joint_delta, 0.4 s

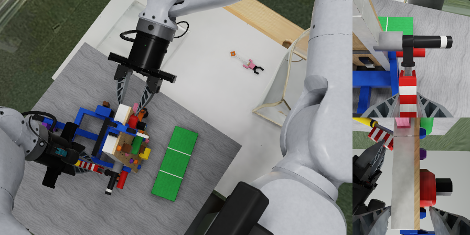R joints 16 -27 -45 -96 -105 20 -66, 327 -104 408, -23 90 -36, -97 -22 7, 34. L joints -12 -85 56 -64 -55 -48 -68, 354 41 281, -55 -16 -82, -29 96 1, 15. Camera 124 22 1240, 13 -19 -97, -83 -56 0

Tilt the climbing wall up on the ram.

R500500500500500500500499 L520517466493535523497485
